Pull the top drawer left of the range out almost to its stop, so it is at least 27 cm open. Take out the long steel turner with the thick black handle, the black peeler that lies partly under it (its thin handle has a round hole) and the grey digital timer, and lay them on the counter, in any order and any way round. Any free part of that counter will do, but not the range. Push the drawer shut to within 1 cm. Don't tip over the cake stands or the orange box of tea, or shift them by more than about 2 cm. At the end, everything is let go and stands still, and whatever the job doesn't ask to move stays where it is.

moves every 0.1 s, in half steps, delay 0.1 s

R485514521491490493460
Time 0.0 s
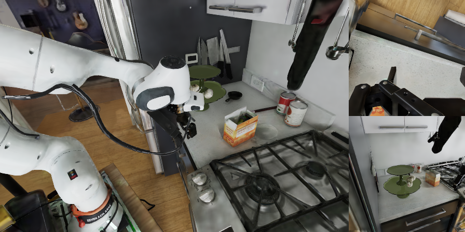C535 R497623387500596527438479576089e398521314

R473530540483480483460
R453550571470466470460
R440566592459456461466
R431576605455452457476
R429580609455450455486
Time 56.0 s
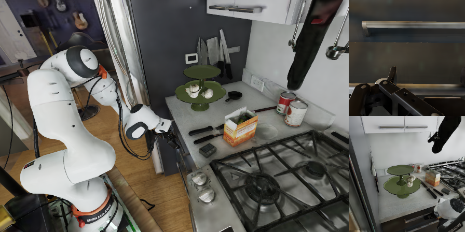C535 R489683431550586513474501597089e403543390

R456478503
R423462489
R413446482
R423450485
R429432483e347498408
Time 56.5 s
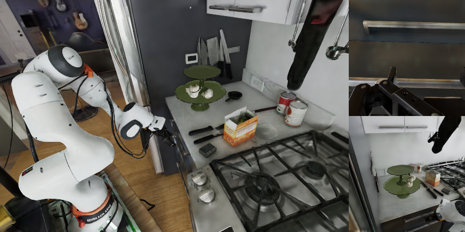C535 R481676431552584514472501596089e391542385

R447438482500504504500e362508411
R459436483e370516413
R473456490
R489480491
R503498488496504498500
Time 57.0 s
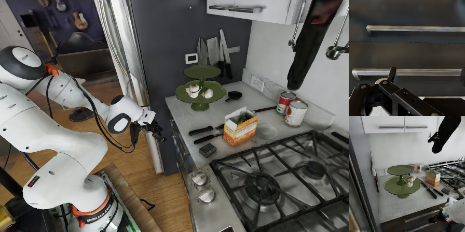C535 R470665430551585516471499596089e371540370

R511506487496506500500
R509506491496506502500
R506508494498506502500
R504506498
R502504502
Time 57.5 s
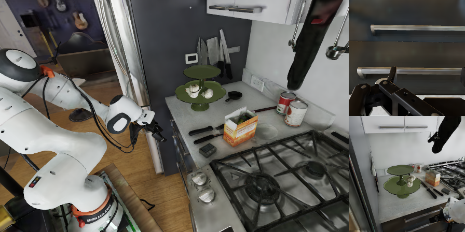C535 R471665428551585514473500596089e368542369

R500504504
R500502506
R498502506
R498502504
hold
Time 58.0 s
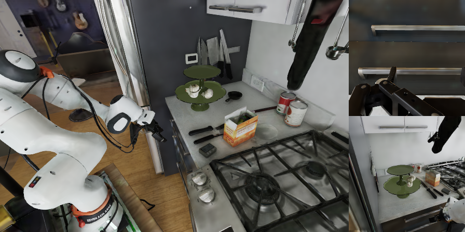C535 R471665428552585514474500597089e367543370

hold
hold
hold
hold
hold
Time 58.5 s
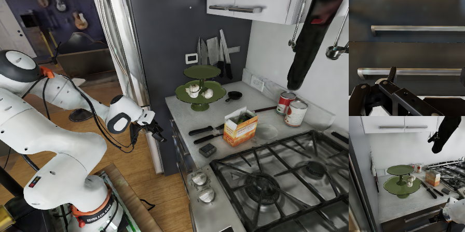C535 R471665428551585514474500597089e367543370

hold
hold
hold
hold
hold
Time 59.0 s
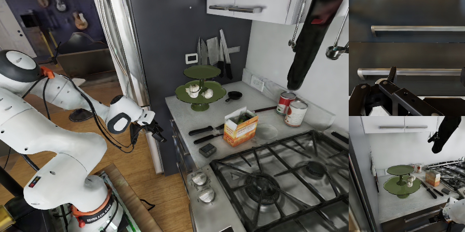C535 R471665428551585514474500597089e367543370

hold
hold
hold
hold
hold
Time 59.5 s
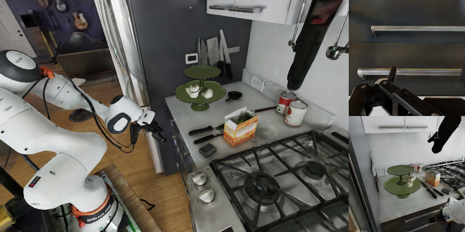C535 R471665428551585514474500597089e367543370

done
